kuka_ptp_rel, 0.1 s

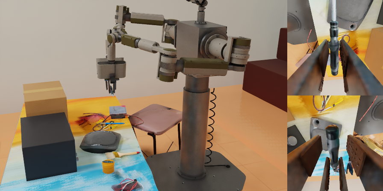R joints 5 72 -88 -83 -80 -10, 501 -83 284, 5 20 -98, -98 17 -1, 39. L joints -6 95 -63 -100 84 -148, 510 -33 285, -2 -17 -98, 99 -16 1, 18. Camera 946 1677 894, -32 -88 -34, -94 34 0

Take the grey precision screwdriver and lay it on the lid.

R: GRIP(32.1)
L: GRIP(0.0)
